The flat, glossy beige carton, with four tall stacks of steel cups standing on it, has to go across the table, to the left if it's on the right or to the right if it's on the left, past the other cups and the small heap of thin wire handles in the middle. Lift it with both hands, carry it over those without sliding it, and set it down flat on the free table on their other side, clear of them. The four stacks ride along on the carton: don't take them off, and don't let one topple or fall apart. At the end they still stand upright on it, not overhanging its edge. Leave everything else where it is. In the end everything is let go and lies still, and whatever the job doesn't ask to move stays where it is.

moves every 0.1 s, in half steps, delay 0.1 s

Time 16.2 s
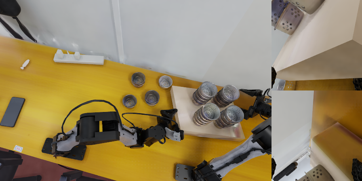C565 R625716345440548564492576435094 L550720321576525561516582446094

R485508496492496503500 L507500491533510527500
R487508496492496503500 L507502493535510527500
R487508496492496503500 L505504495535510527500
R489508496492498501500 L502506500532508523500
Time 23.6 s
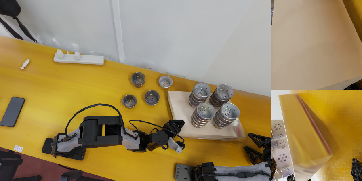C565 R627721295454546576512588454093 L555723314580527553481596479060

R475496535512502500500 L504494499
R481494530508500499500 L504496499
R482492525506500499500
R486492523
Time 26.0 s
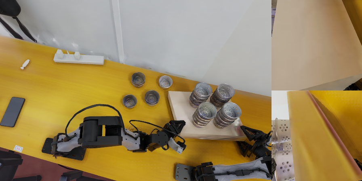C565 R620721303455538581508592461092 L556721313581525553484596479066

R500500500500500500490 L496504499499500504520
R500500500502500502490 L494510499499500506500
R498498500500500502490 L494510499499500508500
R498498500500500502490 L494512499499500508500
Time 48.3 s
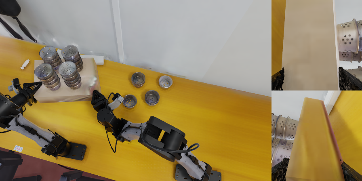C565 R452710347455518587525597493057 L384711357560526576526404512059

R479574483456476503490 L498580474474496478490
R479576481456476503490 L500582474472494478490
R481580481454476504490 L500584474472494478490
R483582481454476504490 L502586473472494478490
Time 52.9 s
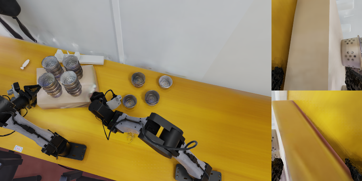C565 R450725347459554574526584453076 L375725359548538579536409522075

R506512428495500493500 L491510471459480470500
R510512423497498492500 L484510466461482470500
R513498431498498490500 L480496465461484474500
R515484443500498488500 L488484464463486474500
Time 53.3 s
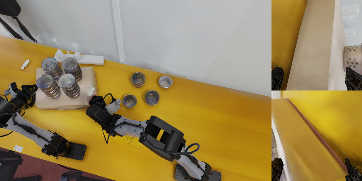C565 R450726341460557572526582449076 L371725358544544579539412527076

R512458453501496484500 L507460466465486473500
R512432462503496481500 L519432468467486475500
R509406468502494477500 L522398472467486483500
R510404472501490469500 L518370477470484489500
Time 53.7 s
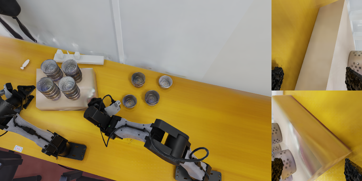C565 R450717337460559570529581449076 L366723356539553575545418535076

R516420473500488462500 L525366480469484487500
R523440470497486456500 L537378478466482481500
R527482469497488460500 L549422478468484469500
R527516469496492464500 L553458475471484460500
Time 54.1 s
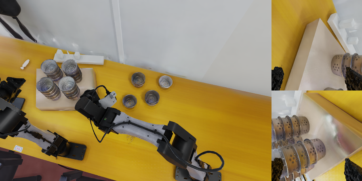C565 R448697337460560570534580451076 L361705356527561574559429538076

R525538469497494470500 L552480473474482456500
R516538475498494476500 L549482476477482457500
R511528478501494482500 L547480478481482459500
R507526479501494484500 L545478480483482458500
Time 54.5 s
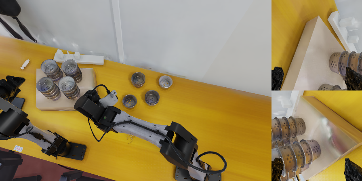C565 R451697336464564568540576449076 L362704355527564571558430541076

R505524481502496486500 L544478483484484462500
R506522487500498488500 L538480486486486466500
R507518495501500492500 L532488487487488470500
R508518501 L526496487489490473500
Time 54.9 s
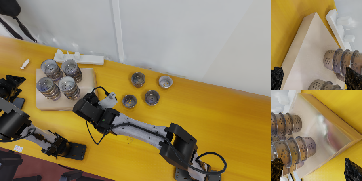C565 R450698333465565567545575451076 L365701354529565570552428545076

R506516501 L521502490490492477500
R502512502 L515500493495496485500
R500506502 L510500496498498490500
R498504502 L504498499
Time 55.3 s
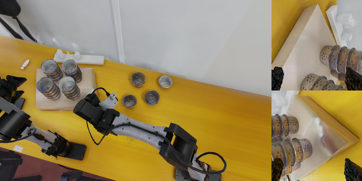C565 R452700333467566568546574451076 L368701353532565568543425551076

R498504502
R498504502
R498504502
R498504502
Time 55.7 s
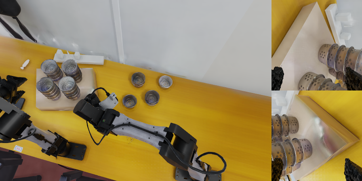C565 R452700333467566568546574451076 L368701353534565569541424551076

hold
hold
hold
hold
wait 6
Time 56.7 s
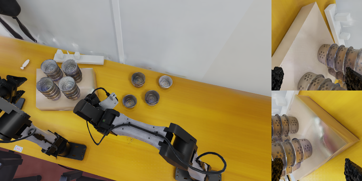C565 R452700333467566568546574451076 L368700353534564569542424550076

hold
hold
hold
hold
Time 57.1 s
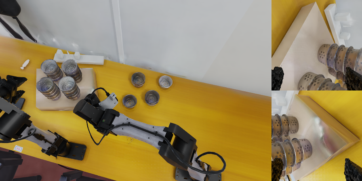C565 R451700333467566568546574451076 L368700353534564569542424550076

hold
hold
hold
hold
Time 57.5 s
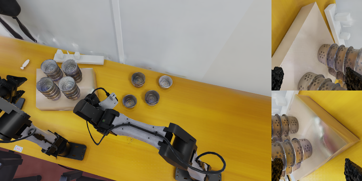C565 R451700333467566568546574451076 L368700353534564569542424550076

done
